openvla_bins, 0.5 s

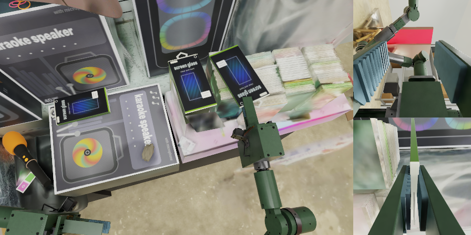R 176 -36 608, -12 -94 33, 3 -34 -94, 6. L -163 236 515, 99 10 -4, 0 -34 -94, 45. Base. Camera 713, 0 -35 -94

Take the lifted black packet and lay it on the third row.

168 129 131 126 148 166 0 128 128 128 128 128 128 134 128 128 128
